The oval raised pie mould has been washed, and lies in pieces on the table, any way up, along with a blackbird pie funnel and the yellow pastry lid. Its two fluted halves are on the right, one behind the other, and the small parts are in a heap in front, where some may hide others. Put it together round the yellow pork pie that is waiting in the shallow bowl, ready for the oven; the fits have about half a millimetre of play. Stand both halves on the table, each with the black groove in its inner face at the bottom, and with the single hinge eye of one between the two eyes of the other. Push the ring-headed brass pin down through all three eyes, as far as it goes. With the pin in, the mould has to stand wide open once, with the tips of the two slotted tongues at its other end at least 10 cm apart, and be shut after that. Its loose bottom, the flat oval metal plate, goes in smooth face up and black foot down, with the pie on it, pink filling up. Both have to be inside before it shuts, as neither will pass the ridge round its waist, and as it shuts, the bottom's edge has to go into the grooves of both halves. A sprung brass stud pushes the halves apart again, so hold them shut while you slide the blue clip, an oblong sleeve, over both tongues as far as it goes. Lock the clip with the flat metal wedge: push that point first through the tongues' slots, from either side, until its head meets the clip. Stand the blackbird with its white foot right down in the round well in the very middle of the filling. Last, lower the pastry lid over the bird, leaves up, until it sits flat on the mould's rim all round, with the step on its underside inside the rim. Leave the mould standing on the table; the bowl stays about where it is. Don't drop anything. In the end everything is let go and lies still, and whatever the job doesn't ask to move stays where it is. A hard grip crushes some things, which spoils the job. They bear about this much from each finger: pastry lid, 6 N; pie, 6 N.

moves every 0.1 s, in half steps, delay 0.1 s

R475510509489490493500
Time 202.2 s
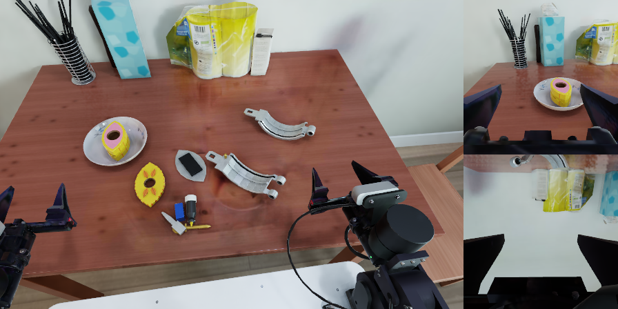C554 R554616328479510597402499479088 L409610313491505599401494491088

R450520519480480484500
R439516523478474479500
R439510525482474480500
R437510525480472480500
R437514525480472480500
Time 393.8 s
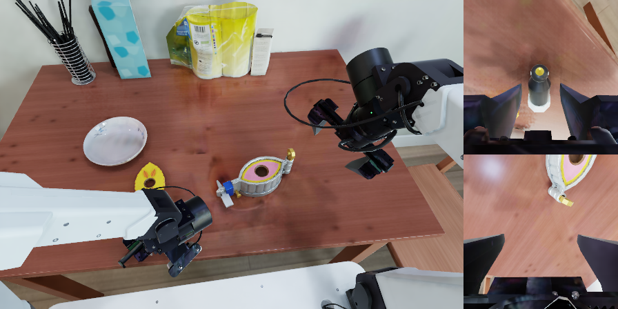C554 R553611335493594535436469571088 L452654307459584535566501575042

L500506504500500500460
L500504504500500500473
L500502502500500500478
L500502502500500500478
L500502502500500500478
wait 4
L502476502
L502452500
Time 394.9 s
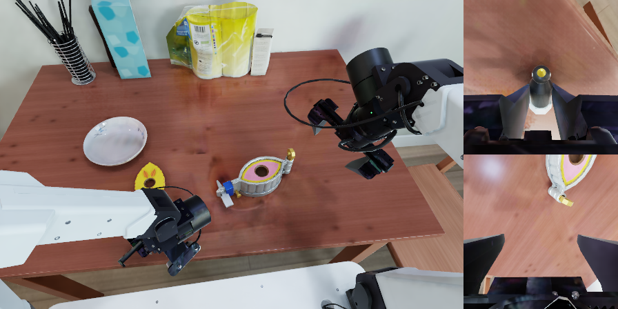C554 R553611335493594535436469571088 L452654308459584535566501575023

L510432503497498494490
L517428506491498489490
L535444514484496478490
L548460517479496471490
L558470519476496467490
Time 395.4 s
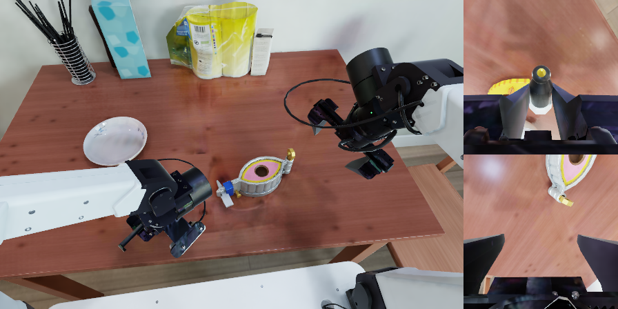C554 R553611335493594535436469571088 L459640312471591528563496578023

L560474519476496467490
L560476519474496465490
L561476517474496465490
L562476517476496465490
L563476515476496465490
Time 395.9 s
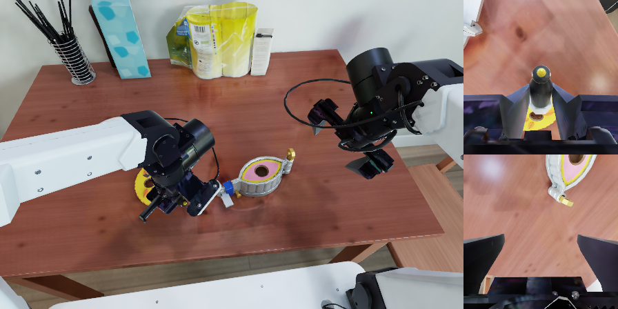C554 R553611335493594535436469571088 L473634319497599511558493581023

L564478517474494465490
L564478517474494463490
L564482517474494463490
L564480517476496463490
L566482518476496463490
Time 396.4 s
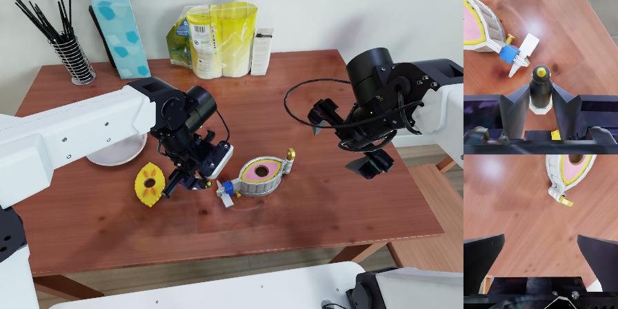C554 R553611335493594535436469571088 L488630326526596494551492586023

L567482516474494463490
L566484518474494461490
L566484518474494461490
L568486520474494461490
L570486520474494461490
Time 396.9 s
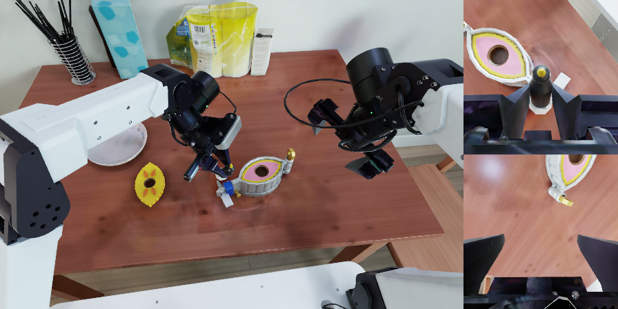C554 R553611335493594535436469571088 L502628333553583480545493589023

L568486522474494461490
L566486521474494461490
L545488511483496474490
L539488508484496478490
L541488511484496478490
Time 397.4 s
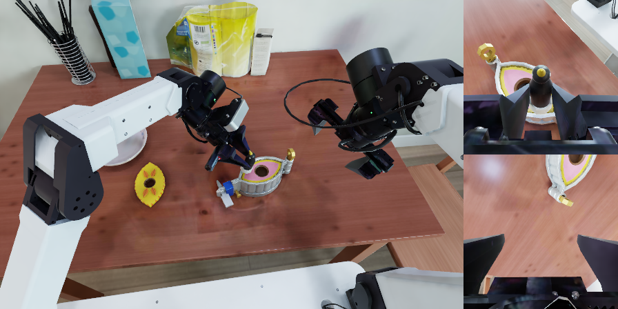C554 R553611335493594535436469571088 L514627338571565472540496592023

L541492511485498476490
L529494507488498483490
L520498504491498487490
L514504502493500491490
L512510499495500493490
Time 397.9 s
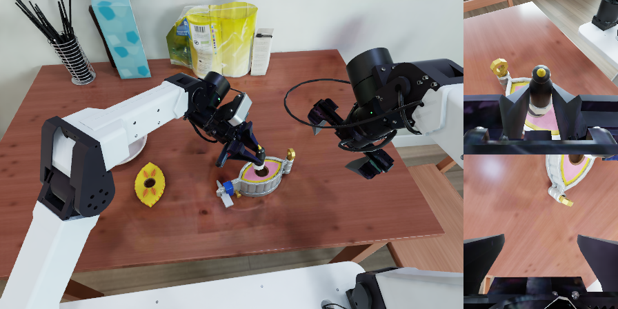C554 R553611335493594535436469571088 L520627341579554469537498593023

L510512499494500495490
L512508499495500493490
L512508499495500493490
L510508497495500493490
L508504497
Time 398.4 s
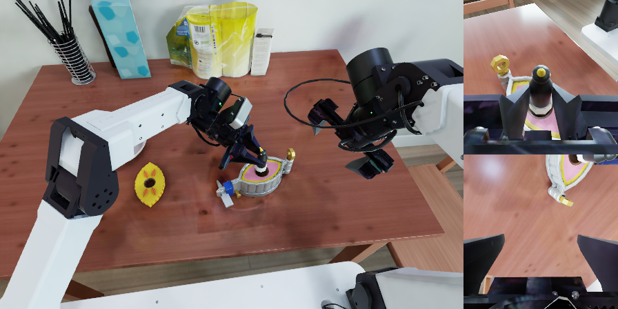C554 R553611335493594535436469571088 L521631341580551469537499593023

L506498497
L504496496
L505496494
L505496494
L505496494
L502496496
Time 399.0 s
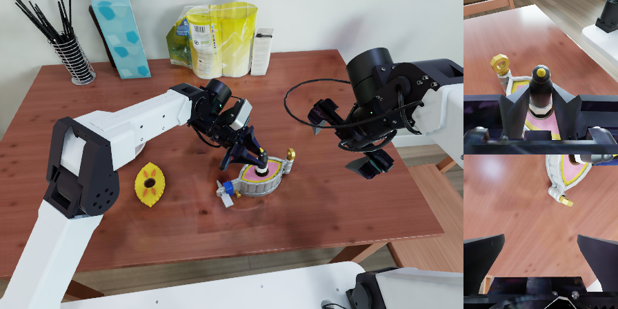C554 R553611335493594535436469571088 L521631341581550468537500593023

L502498498
hold
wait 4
L500504500
L498508500
L500514500
